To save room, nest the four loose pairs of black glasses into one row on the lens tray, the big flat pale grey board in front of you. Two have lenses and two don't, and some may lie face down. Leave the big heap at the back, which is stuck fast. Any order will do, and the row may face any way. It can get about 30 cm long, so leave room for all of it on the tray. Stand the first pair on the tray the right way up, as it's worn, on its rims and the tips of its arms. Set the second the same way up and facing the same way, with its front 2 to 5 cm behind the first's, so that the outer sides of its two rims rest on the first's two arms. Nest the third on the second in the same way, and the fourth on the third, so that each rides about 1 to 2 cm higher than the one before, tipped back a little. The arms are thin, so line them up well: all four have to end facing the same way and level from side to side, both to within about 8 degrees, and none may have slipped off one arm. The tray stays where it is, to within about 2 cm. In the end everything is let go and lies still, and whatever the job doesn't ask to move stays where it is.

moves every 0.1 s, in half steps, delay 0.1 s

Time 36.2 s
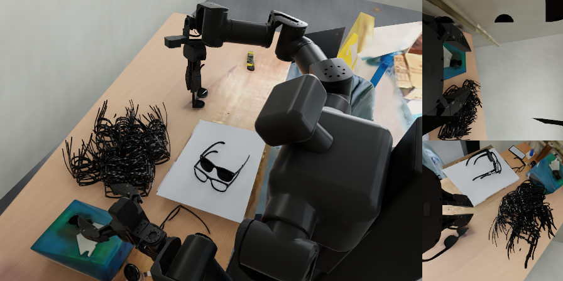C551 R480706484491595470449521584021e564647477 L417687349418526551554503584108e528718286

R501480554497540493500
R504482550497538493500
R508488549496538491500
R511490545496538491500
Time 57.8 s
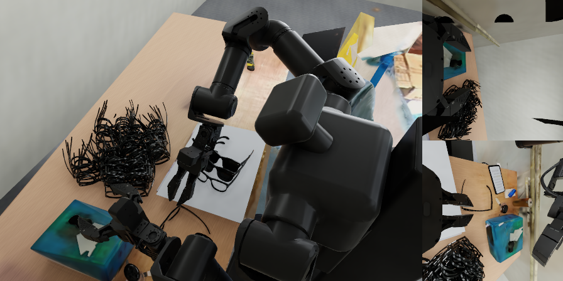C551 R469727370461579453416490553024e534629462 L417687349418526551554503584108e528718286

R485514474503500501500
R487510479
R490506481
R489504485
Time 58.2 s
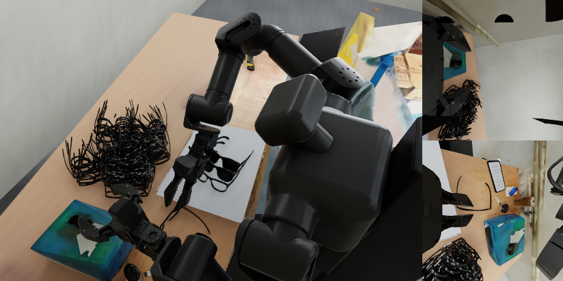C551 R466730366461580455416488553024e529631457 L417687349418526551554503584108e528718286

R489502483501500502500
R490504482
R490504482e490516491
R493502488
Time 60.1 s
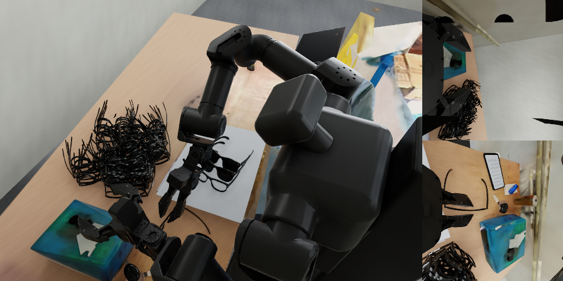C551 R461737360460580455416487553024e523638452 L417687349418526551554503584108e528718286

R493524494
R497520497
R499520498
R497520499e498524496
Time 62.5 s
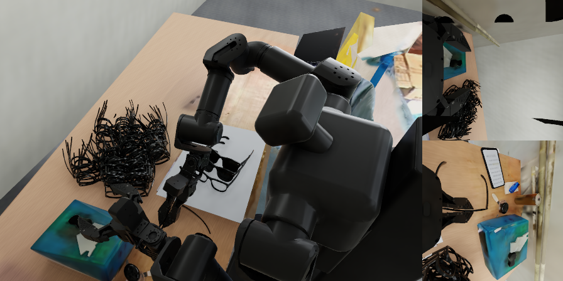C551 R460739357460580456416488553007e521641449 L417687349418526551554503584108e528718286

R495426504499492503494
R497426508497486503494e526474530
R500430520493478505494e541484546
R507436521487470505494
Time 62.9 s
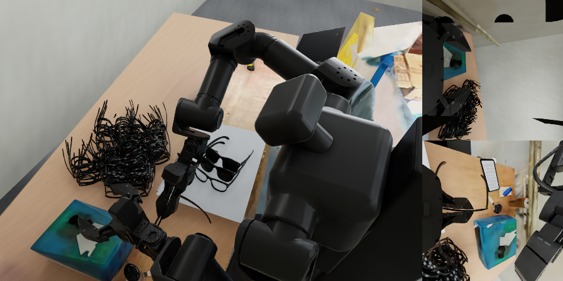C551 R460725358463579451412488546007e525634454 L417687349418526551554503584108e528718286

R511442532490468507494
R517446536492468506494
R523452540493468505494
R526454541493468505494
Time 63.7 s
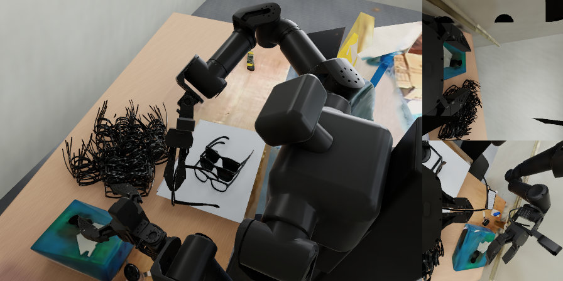C551 R471702369489570429401483499007e543630468 L417687349418526551554503584108e528718286

R530456541495474509494
R532460545498472510494
R534470549498472512494
R534478551498474512494
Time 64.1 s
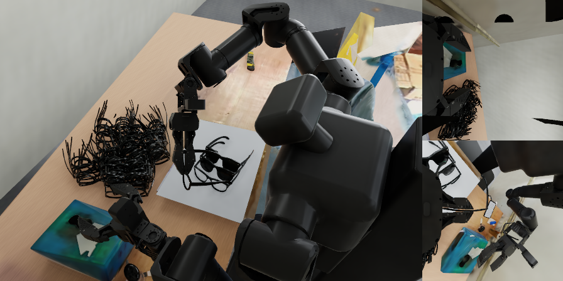C551 R479694377502568427405477477007e551632472 L417687349418526551554503584108e528718286

R541488552498474512494
R543494551498472512494e531528513
R543500551498474512494e529532512
R543502549497476514494
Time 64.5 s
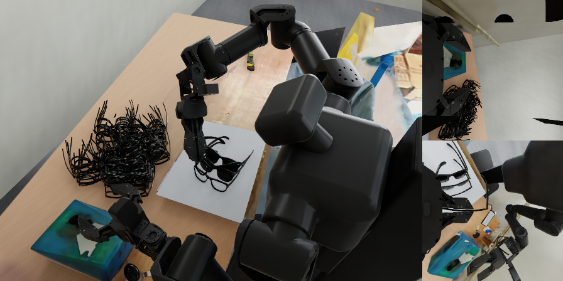C551 R489692388512568427415469457007e557635475 L417687349418526551554503584108e528718286

R545506550499476513494
R545506550498476512494
R544508549499476513494
R544512549499476513494
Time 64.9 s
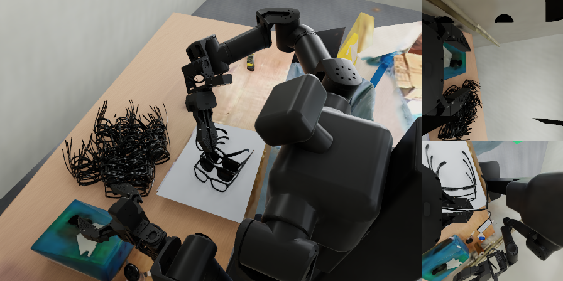C551 R499693397519568430428461442007e562639476 L417687349418526551554503584108e528718286

R546514548497476514494
R546518548497476514494e521526504
R545524544498480512494e519526503
R536526535498484510494
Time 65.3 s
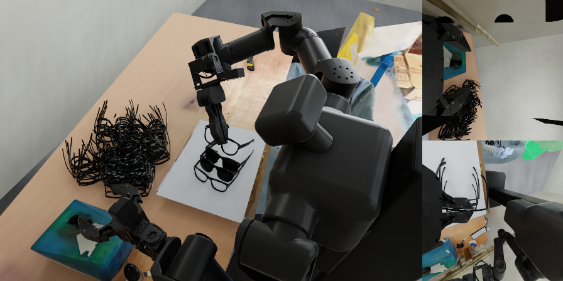C551 R509695407525570433445453431007e565643477 L417687349418526551554503584108e528718286

R524522527499488507494
R511526515502494504494
R503530507
R503526503
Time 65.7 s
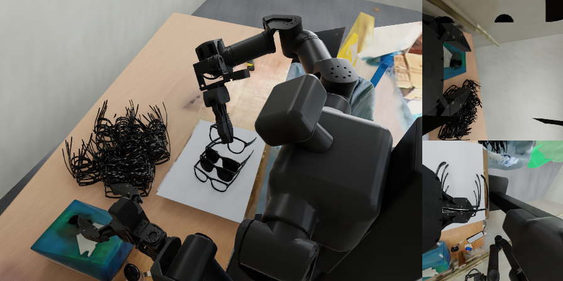C551 R514701411527571435452451427007e566645477 L417687349418526551554503584108e528718286

R503522503
R501518502
R501516502498498501494
R501514502
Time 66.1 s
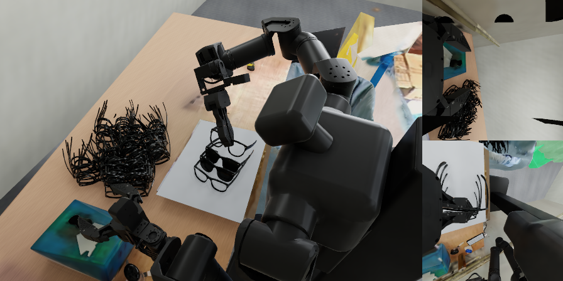C551 R515705411527571435452451427007e566647477 L417687349418526551554503584108e528718286

R500516504
R500514504
R501510502
hold
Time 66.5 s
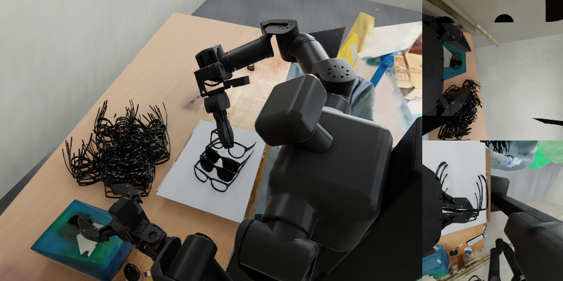C551 R515708412527570434453450427007e565648477 L417687349418526551554503584108e528718286

hold
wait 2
R496512502
R494524502502502499494
R498520501
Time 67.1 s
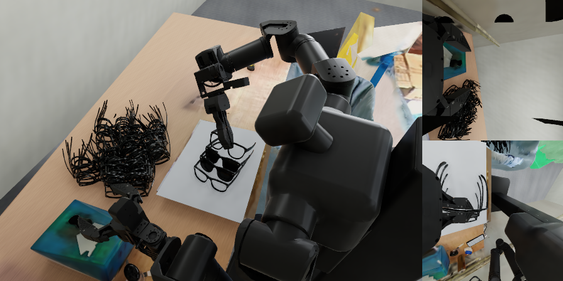C551 R514710412527571435453450427007e565649477 L417687349418526551554503584108e528718286

R500516500
R498516501
R500516500
R500516500
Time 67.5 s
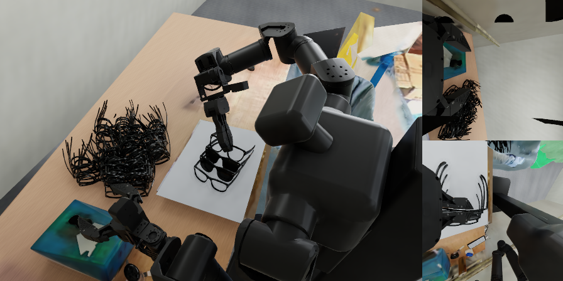C551 R514713412527571435452451427007e564651476 L417687349418526551554503584108e528718286

R500516500
R500516500
R500512500
R500506500
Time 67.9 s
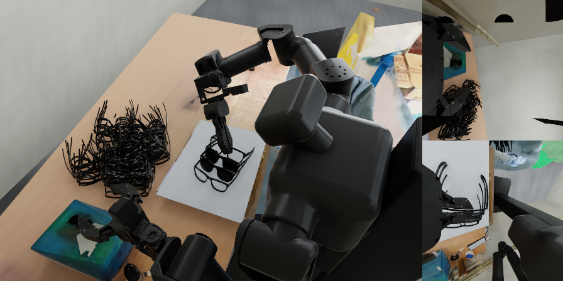C551 R514716412527571435452451427007e563652476 L417687349418526551554503584108e528718286

hold
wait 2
R500500500500500500515
R500500500500500500515
R500500500500500500512
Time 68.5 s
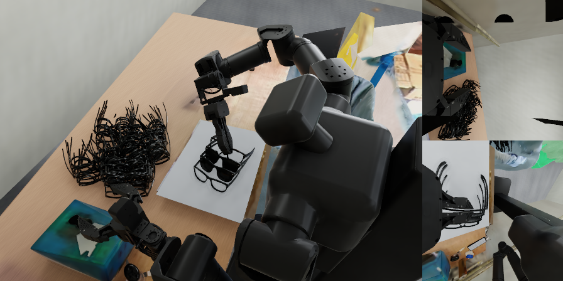C551 R514717412527571435452451427012e563652476 L417687349418526551554503584108e528718286

R500500500500500500505
hold
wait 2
R499482513
R500464526
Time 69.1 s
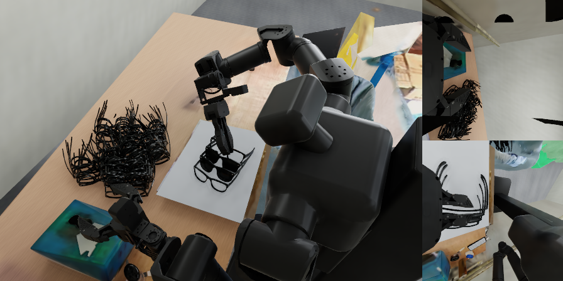C551 R514716412527571435452451427020e563652476 L417687349418526551554503584108e528718286

R501438548
R502418562
R498410546
R499414524
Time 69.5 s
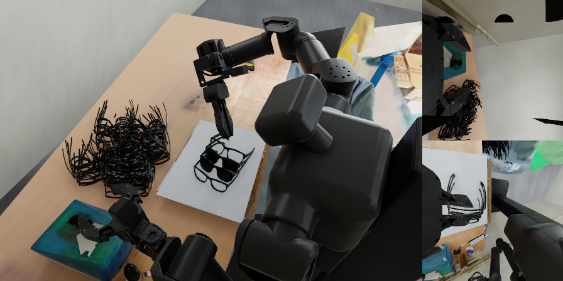C551 R514701421527570434452450427020e566646477 L417687349418526551554503584108e528718286

R504450509
R504488505
R507504501
R504504500
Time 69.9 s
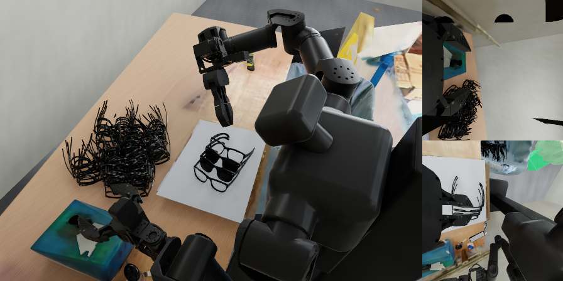C551 R513692423526571435453450427020e568642478 L417687349418526551554503584108e528718286

R504504500
R504504500
R503502501
hold
hold
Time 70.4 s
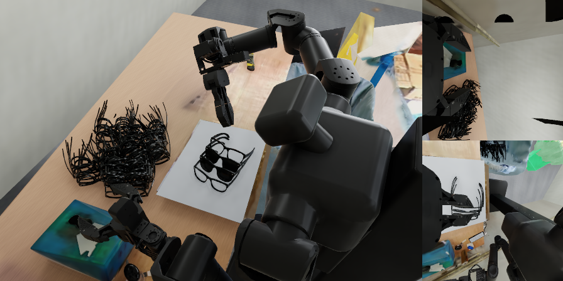C551 R514693423527571435452451427020e568642478 L417687349418526551554503584108e528718286

hold
hold
hold
hold
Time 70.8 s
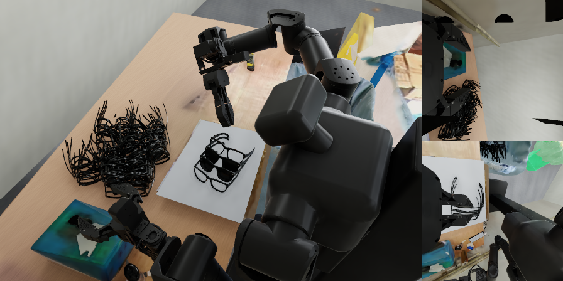C551 R514693423527571435452451427020e568642478 L417687349418526551554503584108e528718286

hold
hold
hold
hold
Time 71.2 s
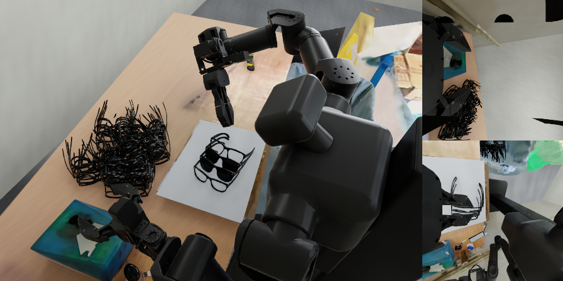C551 R514693423527571435452451427020e568642478 L417687349418526551554503584108e528718286

hold
hold
hold
hold
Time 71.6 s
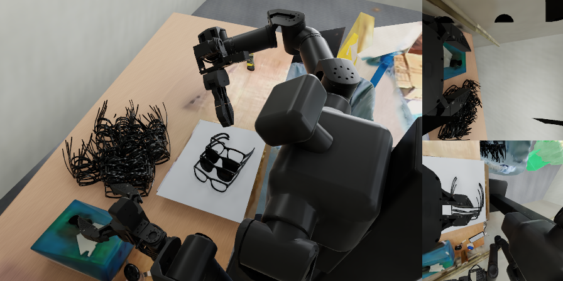C551 R514693423527571435452451427020e568642478 L417687349418526551554503584108e528718286

done
